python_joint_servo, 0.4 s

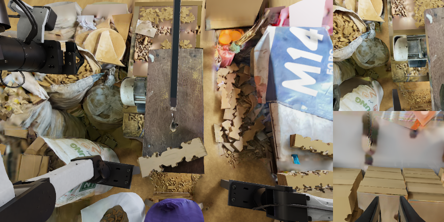R joints -87 173 116 -29 -1 -9, 26 -748 138, 1 -6 -100, -98 -21 0, 20. L joints 14 77 98 -84 5 10, 270 322 708, 46 3 -89, 4 -100 -1, 98. Camera 58 -2 1123, 26 11 -96, 14 -99 -7
right.servo_j([-1.520, 3.024, 2.026, -0.515, -0.013, -0.164])
right.gripper.move(0.020)
left.servo_j([0.243, 1.340, 1.705, -1.471, 0.084, 0.180])
left.gripper.move(0.098)

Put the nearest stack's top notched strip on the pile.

right.servo_j([-1.506, 3.265, 2.404, -0.728, -0.005, -0.069])
